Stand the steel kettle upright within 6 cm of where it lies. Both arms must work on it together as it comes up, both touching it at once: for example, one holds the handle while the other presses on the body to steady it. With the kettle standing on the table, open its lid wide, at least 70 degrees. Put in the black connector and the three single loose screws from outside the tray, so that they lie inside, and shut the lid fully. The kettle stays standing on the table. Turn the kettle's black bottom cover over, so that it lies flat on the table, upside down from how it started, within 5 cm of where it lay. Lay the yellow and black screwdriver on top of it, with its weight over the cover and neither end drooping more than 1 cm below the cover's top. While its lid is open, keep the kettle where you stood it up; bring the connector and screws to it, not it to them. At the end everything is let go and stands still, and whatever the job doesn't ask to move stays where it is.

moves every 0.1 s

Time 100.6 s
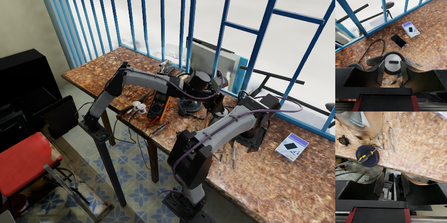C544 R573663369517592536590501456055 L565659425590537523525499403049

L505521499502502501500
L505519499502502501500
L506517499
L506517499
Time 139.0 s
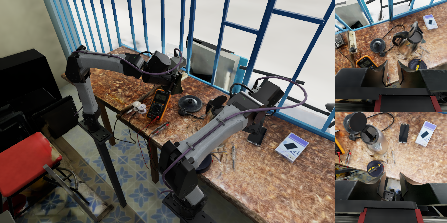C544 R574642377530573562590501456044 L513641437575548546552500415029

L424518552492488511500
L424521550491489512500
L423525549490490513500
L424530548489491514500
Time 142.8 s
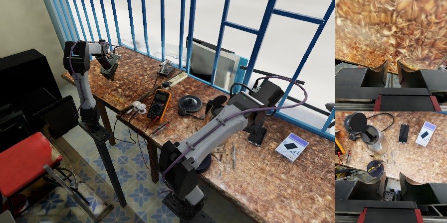C544 R574642377529573562590501456044 L410692523516591538590502456029

L499512495496499499500
L499510496497500499500
L499508497
L499507497
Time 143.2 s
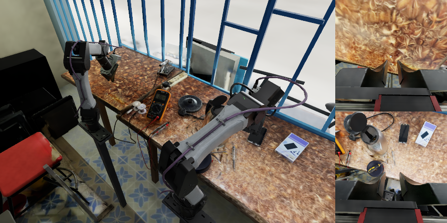C544 R574642377529573562590501456044 L410693523516592537590502456029

L499507497
L499506497
L499506497
L499506497
L496512497
L493518496
L493521496
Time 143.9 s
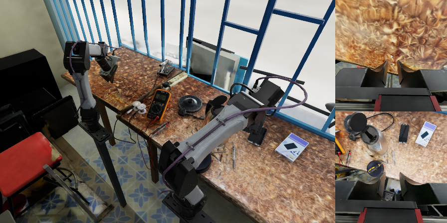C544 R574642377529573562590501456044 L408696522515592536590502457029

L494521498
L498517500
L500515501
L502514501
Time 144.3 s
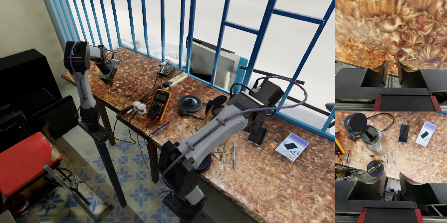C544 R574642377529573562590501456044 L406701521515592535590502457029

L502514501
L502511501
L502508500
L503505500
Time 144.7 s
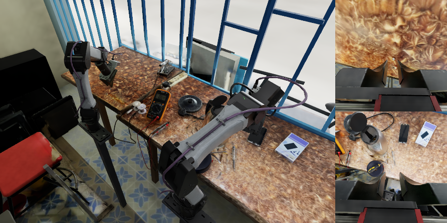C544 R574642377529573562590501456044 L406703522515592536590502457029

L503504499
L503504498498501497500
L503505497498501497500
L503505497498501497500
L503504497498501497500
L504504497498501497500
L504504497498501497500
L504504497498501497500
L504504497498501497500
L504504497498501497500
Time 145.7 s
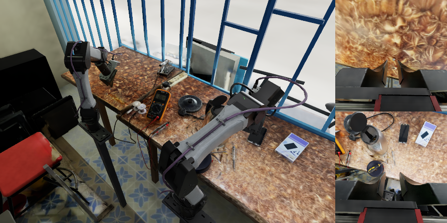C544 R574642377529573562590501456044 L406703522515592536590502457029

L503503498
L502502498
L501501498
hold
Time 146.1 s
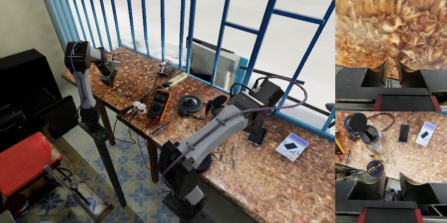C544 R574642377529573562590501456044 L407704522517592535590500457029

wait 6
L501503499
L501506499
L501508499
L501509500
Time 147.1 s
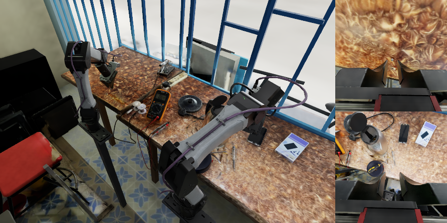C544 R574642377529573562590501456044 L407706520517593533590499456029

L501508503
L501507505
L501507506
L501507506
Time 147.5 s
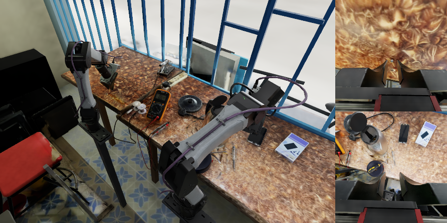C544 R574642377529573562590501456044 L407708520517593533590498457029

L501507506
L501506506
L500500500500500500500
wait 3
L500500500500500500470
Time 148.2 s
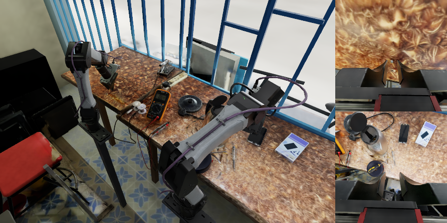C544 R574642377529573562590501456044 L407709520517593533590498457021

L500500500500500500470
L500500500500500500487
L500500500500500500493
L500500500500500500493
L500500500500500500493
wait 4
L500478501501500500493
L501456502503500500493
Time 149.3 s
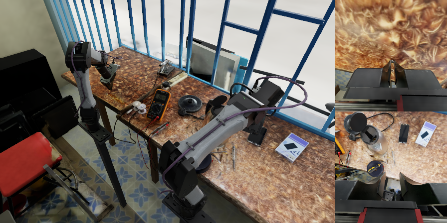C544 R574642377529573562590501456043 L407708520518593532590498457007

L507435499504501499493
L514418498506502498493
L530424477507505495493
L543438455505507492493
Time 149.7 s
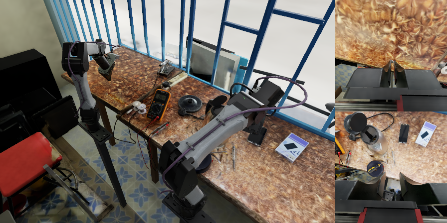C544 R574642377529573562590501456043 L410688519520590539589500454007

L557451437504510490493
L561458433505510488493
L559461436508508489493
L555460441510507490493
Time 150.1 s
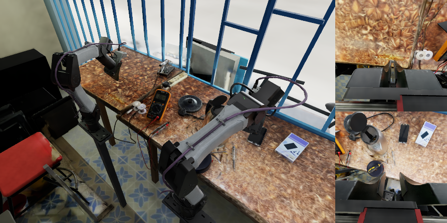C544 R574642377529573562590501456043 L429675500535584542580497440007

L555458446512506489493
L553456451513505488493
L554450454514503486493
L555442458516502483493
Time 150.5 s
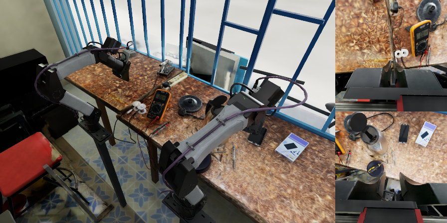C544 R574642377529573562590501456043 L450662481552573544567497426007

L558447460514501484493
L561447465514499484493
L566450466513497483493
L570455467511496482493
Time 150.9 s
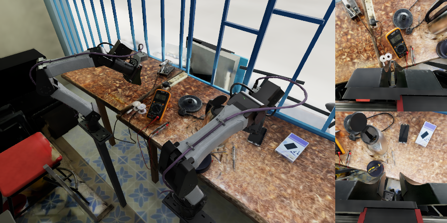C544 R574642377529573562590501456043 L470655462563566541555500416007

L572460467509494482493
L574461467507494481493
L577460465506494479493
L578460462505495478493
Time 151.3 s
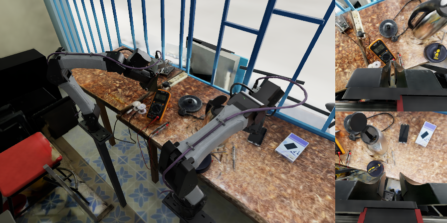C544 R574642377529573562590501456043 L492653447568561541549504413007

L579460459504497478493
L579459457503498478493
L579459456504499479493
L579460455504501480493
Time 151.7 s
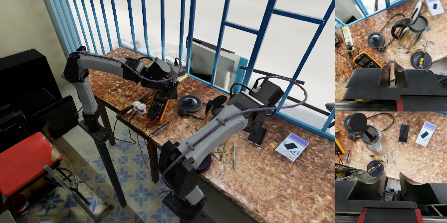C544 R574642377529573562590501456043 L516651431575553538543504410007

L578462454504502481493
L577464454503502482493
L575472467503502484493
L572481479501502486493
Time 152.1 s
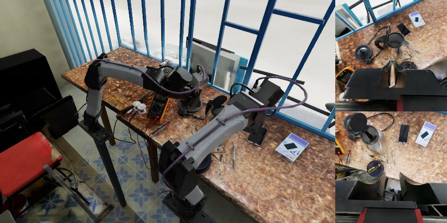C544 R574642377529573562590501456043 L540650417582546534537503407007

L563491500501500488493
L557497511500499490493
L550500519500498490493
L547499520499498490493
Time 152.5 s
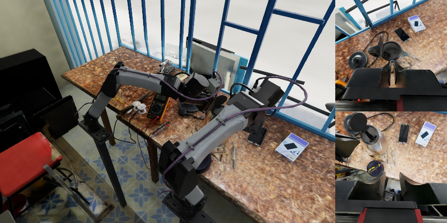C544 R574642377529573562590501456043 L556657420582544535537503407007

L539499512499499490493
L535498506499500490493
L530498503499500490493
L528498503499500490493
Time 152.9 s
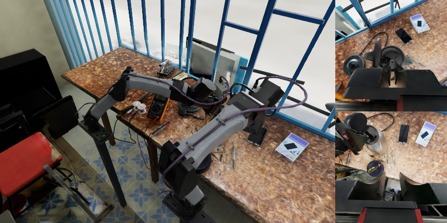C544 R574642377529573562590501456043 L564665423583545534537503407007

L522490503499499490493
L517483502499499490493
L512481500500499491493
L510484499500498492493
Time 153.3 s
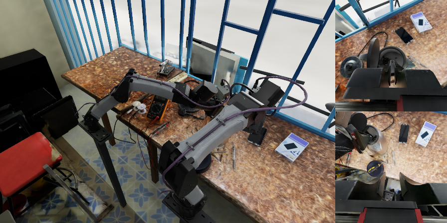C544 R574642377529573562590501456043 L566669424582545534537503407007

L509485499500498492493
L509485499500498492493
L509485499500498492493
L508486499500498493493
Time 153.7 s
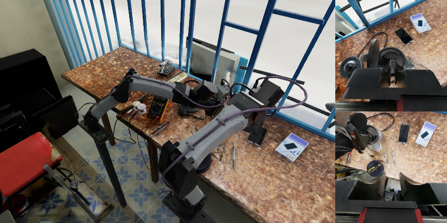C544 R574642377529573562590501456043 L566668424583544534537503407007

L508487499500498493493
L508487499500498493493
L508487499500498493493
L508486499500498493493
L508487499500498493493
L506488500500498494493
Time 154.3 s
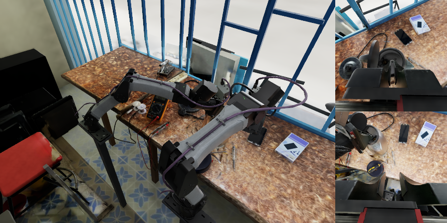C544 R574642377529573562590501456043 L567668424584543534537502407007

L506489500500498495493
L505490500500498495493
L505490499500498495493
L505490500500498495493
L505490500500498495493
L505490500500498495493
L505490500500498496493
L505491500500498496493
L504491500500498496493
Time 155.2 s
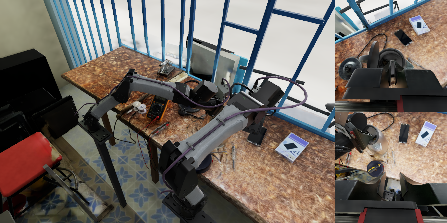C544 R574642377529573562590501456043 L567668424584543534537502407007

L504490500500498496493
L504490500500498496493
L504490500500498496493
L504490500500498496493
L504490500500498496493
L504490500500498496493
L503492500500499497493
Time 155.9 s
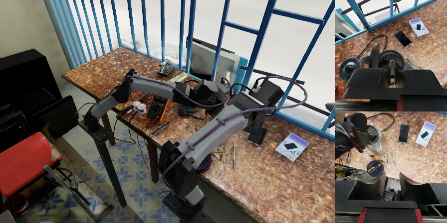C544 R574642377529573562590501456043 L568666424584541535538501407007

L502495500
L501498500
L501498499
L499503500500500501523
L498507500500501503523
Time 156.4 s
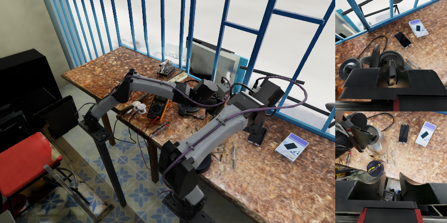C544 R574642377529573562590501456043 L568665424585540535538501407020

L498507500500501502518
L498507499
L493497497
L488487495
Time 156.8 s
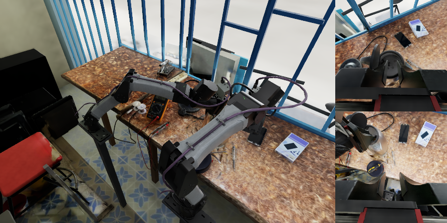C544 R574642377529573562590501456043 L568666424585540535538501407029

L477471491
L465456489
L442444483
L423438477
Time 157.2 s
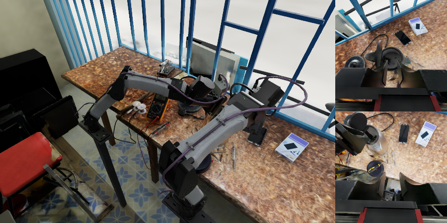C544 R574642377529573562590501456043 L560659421584542535537503407029

L413448498498499501500
L416462523497498501500
L423481550497496503500
L430493566497496504500
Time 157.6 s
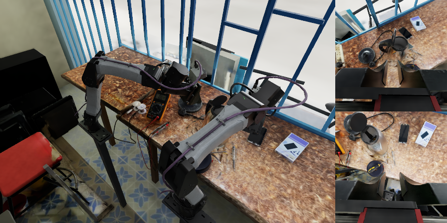C544 R574642377529573562590501456043 L535647427583543536538503408029

L435497568496498504500
L436495563496501503500
L437492556497504503500
L437492553497505503500
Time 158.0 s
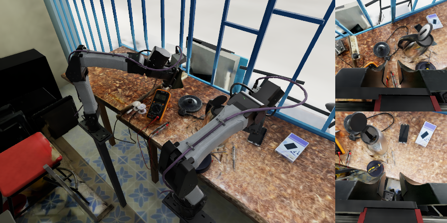C544 R574642377529573562590501456043 L516645453579546541546501411029

L436496552497506504500
L434503551497507506500
L435512549497510507500
L437517545497513507500
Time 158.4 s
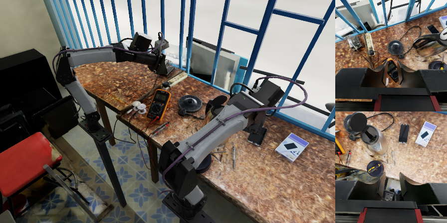C544 R574642377529573562590501456043 L497643478577547544550501413029

L441523543497517507500
L446526540496520506500
L450528538496523504500
L454531536496525503500
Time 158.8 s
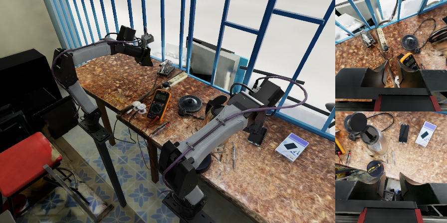C544 R574642377529573562590501456043 L477649501576551540545502411029

L458535536495526503500
L460529536496526501500
L462518538498525498500
L462514538498525497500
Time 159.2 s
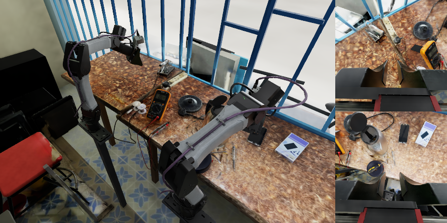C544 R574642377529573562590501456043 L461660524578556528533502406029

L473520535497524496500
L483528532496524496500
L505537520494522496500
L520539514493520496500
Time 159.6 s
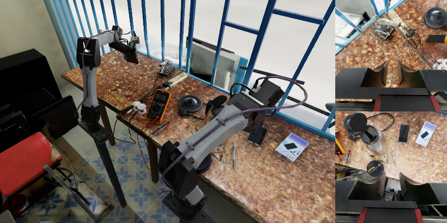C544 R574642377529573562590501456043 L454672544581557517517504402029

L531537507493517495500
L537534506493516495500
L543531498493514495500
L544529495493512495500
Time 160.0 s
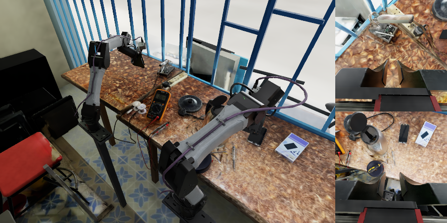C544 R574642377529573562590501456043 L463686553582557507506505400029

L540525486492509495500
L537520486492506495500
L535516486493504495500
L535515487494502495500
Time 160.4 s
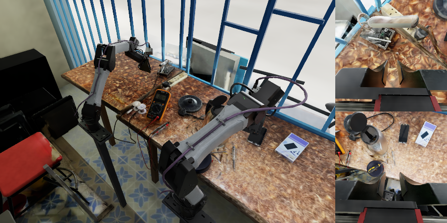C544 R574642377529573562590501456043 L474694553582557502500504400029

L526510488494502495500
L516508486492501497500
L506508486491501498500
L502508485490500498500
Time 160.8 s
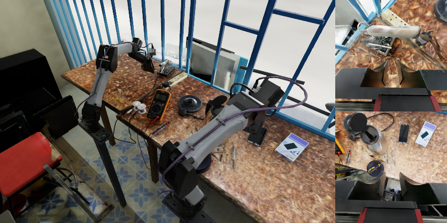C544 R574642377529573562590501456043 L478694553583555503500506400029

L502506485491501498500
L502506485491501498500
L501507484491501499500
L501507484491501499500
L501507484490501499500
L501507484490501499500
L501506484490501499500
L501506484491501499500
L501506484491501498500
L501506484491501498500
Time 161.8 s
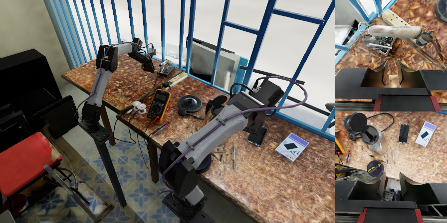C544 R574642377529573562590501456043 L479694554584555503500506400029

L501506484490501499500
L501506483490501499500
L501506483490501499500
L501506483490501499500
L501506483490501499500
L501506483490501499500
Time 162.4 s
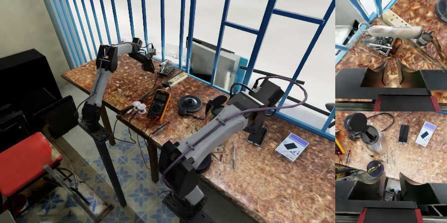C544 R574642377529573562590501456043 L479694554584555503500506400029

L501506483490501499500
L501506484491501499500
L501505487493501499500
L501503489495501499500
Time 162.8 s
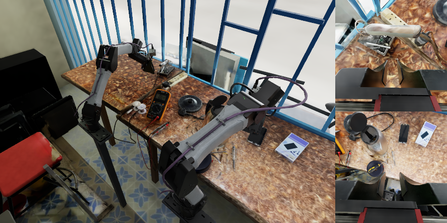C544 R574642377529573562590501456043 L479696552584555502501502400029

L501501490496502499500
L501500491496502499500
L502499492497502499500
L502498493497502499500
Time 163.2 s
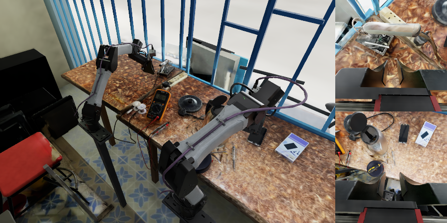C544 R574642377529573562590501456043 L478696551584555501501500400029

L502498494498502499500
L502498494498502498500
L502498495
L502498495
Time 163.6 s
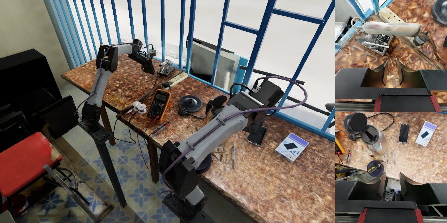C544 R574642377529573562590501456043 L478696551584555500500500400029

L502498494
L502499494
L504501491
L506504487
L508505485
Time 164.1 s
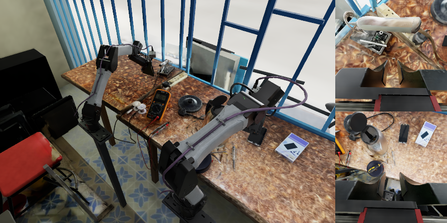C544 R574642377529573562590501456043 L478700549583556498500496400029

L511499486
L512491492504501497500
L511486496505501497500
L509483500506500497500
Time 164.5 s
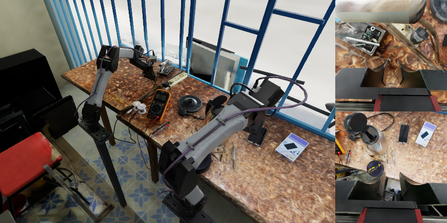C544 R574642377529573562590501456043 L480705545583556496500493400029

L508486500505501497500
L506486499505501498500
L506486499504501498500
L505486498504501499500
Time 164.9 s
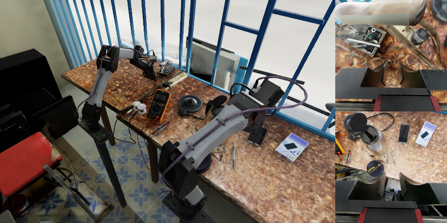C544 R574642377529573562590501456043 L480705546584555497500495400029

L505486498503501499500
L504486497503501499500
L504486497503501499500
L504486497503501499500
L504486497503501499500
L504486497503501499500
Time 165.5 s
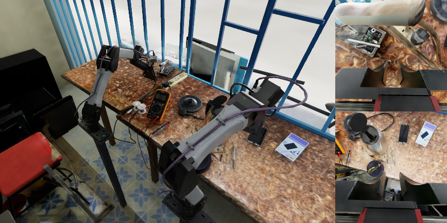C544 R574642377529573562590501456043 L481705545584554497500495400029

L504486498503501499500
L503487500503500499500
L501488503503500499500
L499490505
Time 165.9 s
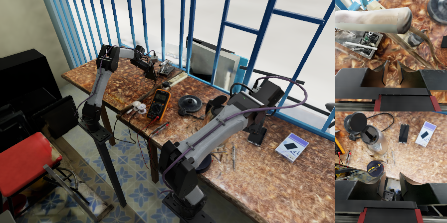C544 R574642377529573562590501456043 L482704544584554496499495400029

L499490506503499499500
L499490506503499499500
L499490506503499499500
L499490506503499499500
L499490506503499499500
L499491505503499499500
L499493505
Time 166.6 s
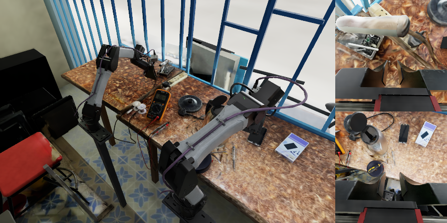C544 R574642377529573562590501456043 L482702544584554497499497400029

L498496504
L498500502
L497501502
L497501502
L497501502
L498502504
L498502507
L499503509
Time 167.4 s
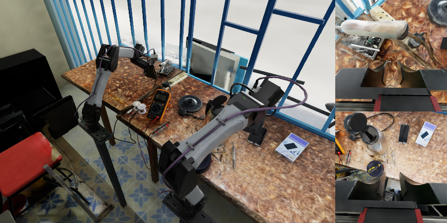C544 R574642377529573562590501456043 L482701545585553498499498400029

L500503512
L501508510
L499517505497500502500
L497528500495500503500
